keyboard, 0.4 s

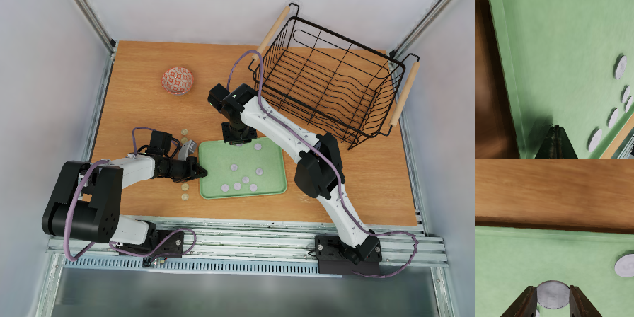R 16 768 310, 2 100 -3, 99 -1 14, 23. L -102 809 211, 73 68 5, 68 -74 3, 0. Camera 823, 1 95 31, 100 -1 0

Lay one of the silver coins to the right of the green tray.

R> d2 r1 q1 x10
